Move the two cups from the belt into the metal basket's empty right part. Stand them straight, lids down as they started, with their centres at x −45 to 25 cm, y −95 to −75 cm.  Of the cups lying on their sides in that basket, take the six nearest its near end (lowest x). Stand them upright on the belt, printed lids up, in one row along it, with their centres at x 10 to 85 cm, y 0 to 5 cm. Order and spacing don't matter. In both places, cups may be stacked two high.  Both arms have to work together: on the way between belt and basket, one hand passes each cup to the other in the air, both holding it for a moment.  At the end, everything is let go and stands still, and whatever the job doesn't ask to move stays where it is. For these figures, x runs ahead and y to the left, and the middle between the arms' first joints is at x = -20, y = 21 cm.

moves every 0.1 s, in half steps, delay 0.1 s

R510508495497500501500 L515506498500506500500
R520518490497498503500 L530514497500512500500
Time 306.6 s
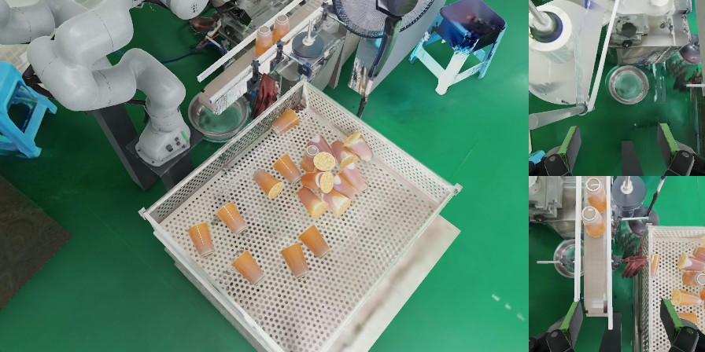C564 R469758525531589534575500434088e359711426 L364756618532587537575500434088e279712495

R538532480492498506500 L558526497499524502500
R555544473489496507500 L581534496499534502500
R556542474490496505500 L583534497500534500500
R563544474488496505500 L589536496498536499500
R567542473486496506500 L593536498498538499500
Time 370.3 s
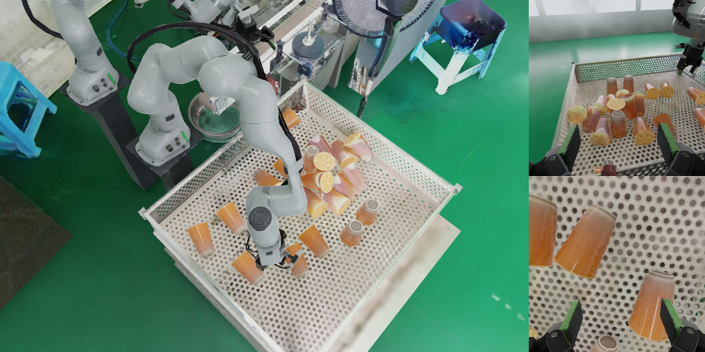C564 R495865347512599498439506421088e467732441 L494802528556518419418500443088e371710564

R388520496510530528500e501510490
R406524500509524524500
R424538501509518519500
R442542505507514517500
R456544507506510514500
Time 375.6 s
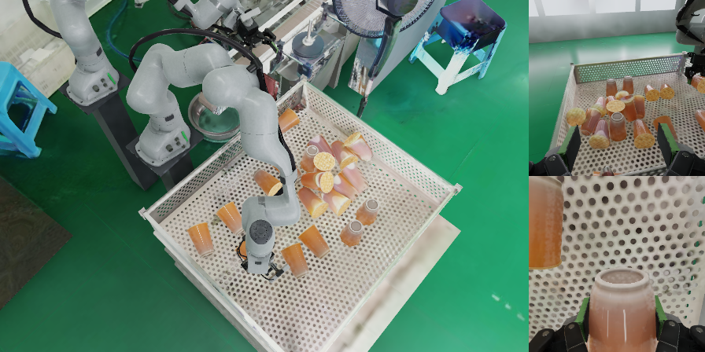C564 R484873351495600507426501433067e469738440 L496803525556518419418500443088e372711563

R482442597515504513490 L504504499
R482440597515504513490 L504504499
R481438601515506513490 L504504499
R482434610516506516490 L503504497
R481438593515506513490 L503502499
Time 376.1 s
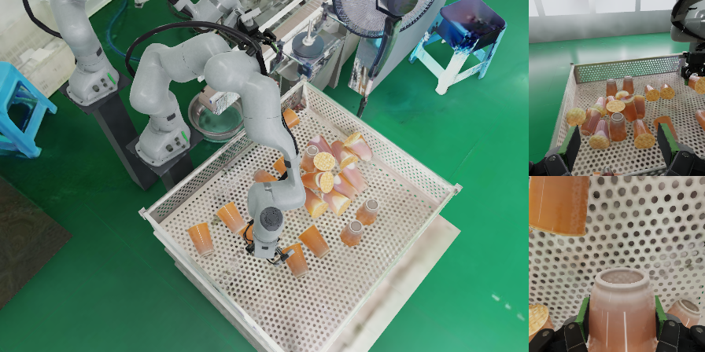C564 R486868365489599513425501433067e469732448 L496803525556518419418500443088e372711563

R484438598515504513490e468426540 L503502499
R483436602515504513490e465426539 L503502499
R484434612517506514490
R485440596515506511490
R485438600515504511490 L503502499
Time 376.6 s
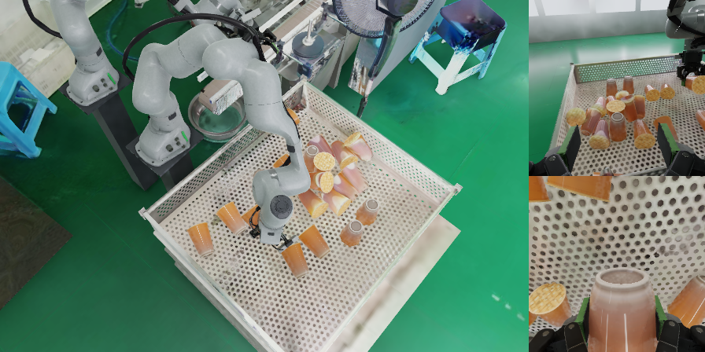C564 R489863379484597520425501434067e468726455 L496803524556518419418500443088e372711563

R483436602515504513490
R482434610516504516490 L503502499
R480440590515504513490
R481438595515504513490 L503500499
R478438596514504515490
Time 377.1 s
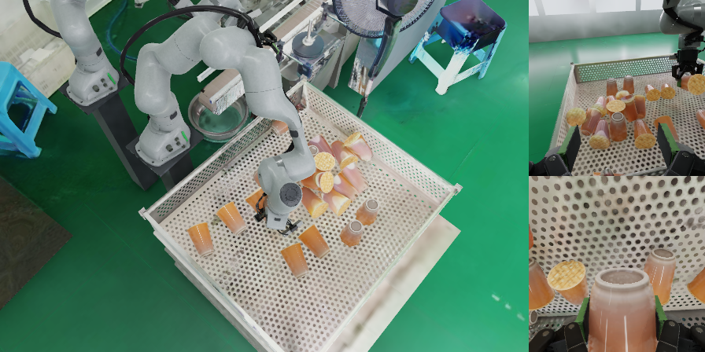C564 R492859393480594527424503435067e466722460 L497803524556518419418500443088e372711563

R479434607516506516490 L501500498
R477440587512504514490
R480438592512504514490
R478436596514504515490e452438519 L500500500
R478432604516504516490e450438518 L500500500
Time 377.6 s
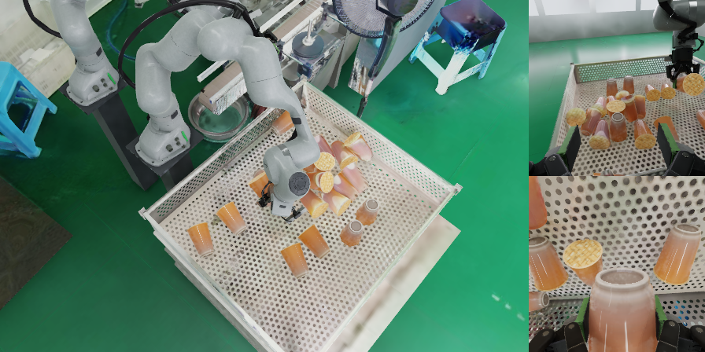C564 R494854407475591534423502436067e464718465 L497803524556518419418500443088e373711563

R477438587513504512490
R480438592513504512490 L501500498
R480438597514504515490
R481436607516504516490 L501500498
R479442588512502514490
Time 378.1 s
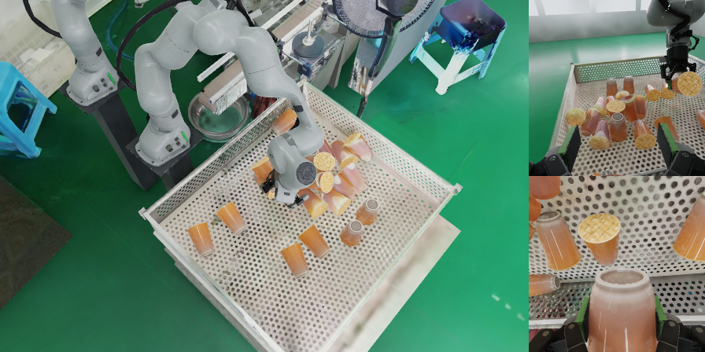C564 R496849421471587541422503438067e461714468 L497803523556518419418500443088e373711563

R478440590512502514490 L503500499
R477438593514502515490
R478434604515504517490
R476440585512502514490
R479440586512502514490 L501500498
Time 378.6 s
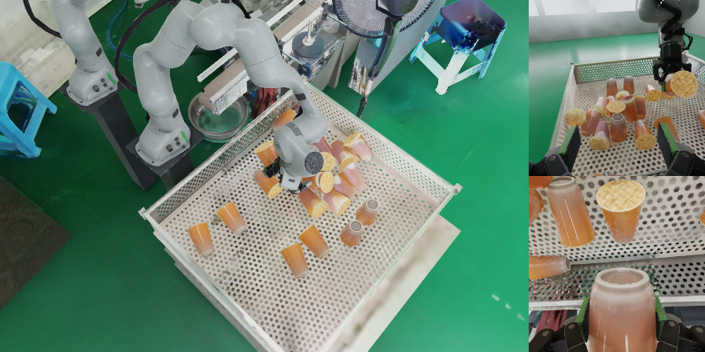C564 R499844436467582547421503438067e459712472 L497803523556518419418500443088e373712563

R478438590512502514490
R479434600514504517490 L501500498
R480440584512504514490
R483438587512504514490 L501502498
R485436589514504515490
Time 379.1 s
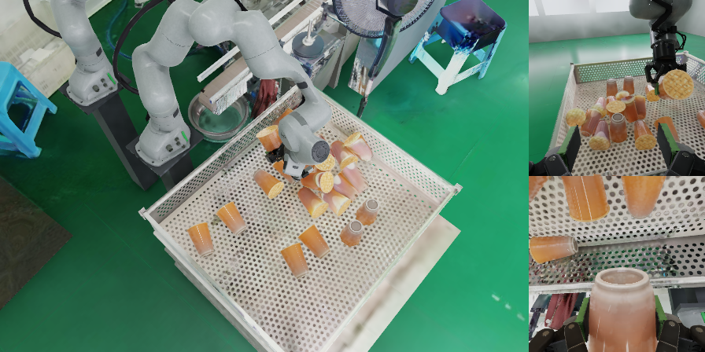C564 R500840449462577551421503438067e457710474 L497803523556518419418500443088e373712562

R487434601516504516490 L501502498
R491440583513504512490
R496438587513506512490e466468496 L503500499
R498436592515506513490e468470496
R499432602516508516490
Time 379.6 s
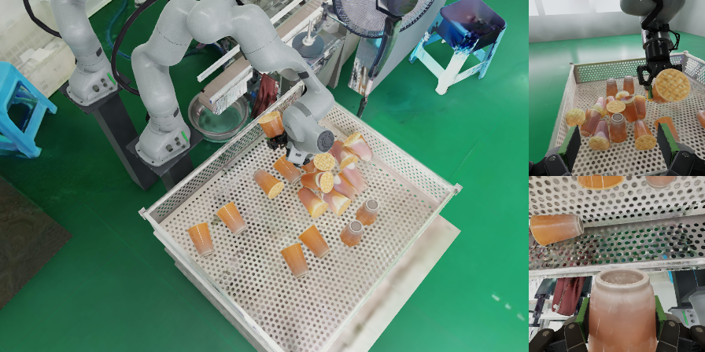C564 R501835462458572556421502438067e455708476 L498804523556518419418500443088e373712562

R496436580515508513490
R496436580515506513490 L501500498
R496434585514506515490
R499430598516506516490
R496438580512506514490
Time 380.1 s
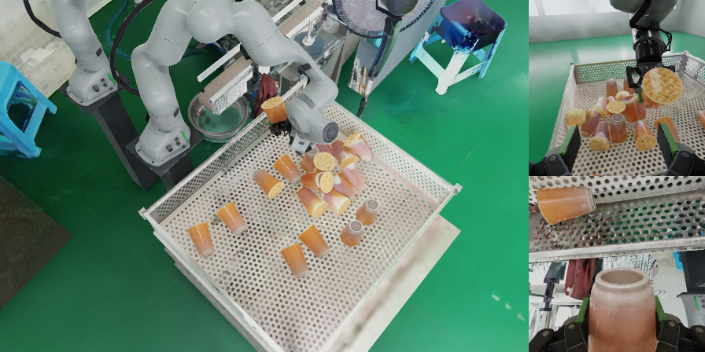C564 R504830477456564562420503440067e455708477 L498804522556518419418500443088e373712562

R495438582512504514490 L501500498
R494436586512504514490
R497430596514506517490
R494436578512504514490 L501500498
R494438573510504514490
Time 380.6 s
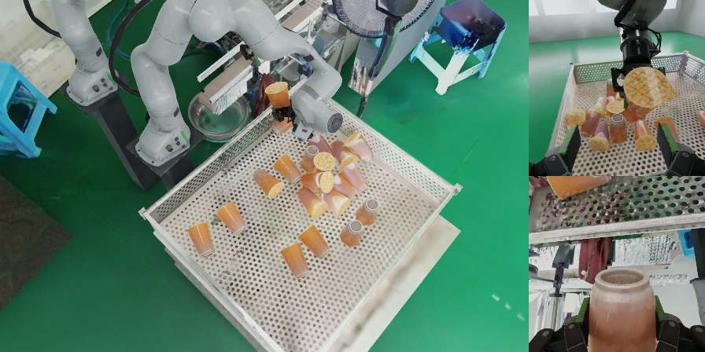C564 R506826491453558567419503441067e455708479 L498804522556518419418500443088e373712562

R492440567510504514490 L501500498
R491442562510504516490
R490444558508504513490
R489448549508502513490 L502500501
R488452538505502512490
